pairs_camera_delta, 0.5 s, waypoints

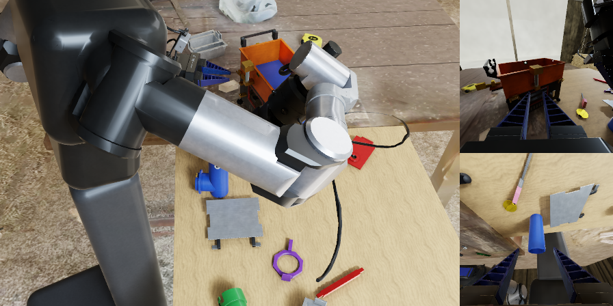R 20 -1 1038, -51 56 65, -8 73 -68, 73. L -9 -208 1206, 99 10 -8, -12 72 -69, 28. Camera 895, 0 -69 -73

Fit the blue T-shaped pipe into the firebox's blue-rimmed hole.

R: position x=-9 y=+12 z=+6 rotation rx=+0.0 ry=+5.3 rz=+4.3 grip=+1 | L: position x=+0 y=+0 z=+0 rotation rx=+0.0 ry=+0.0 rz=+0.1 grip=-1
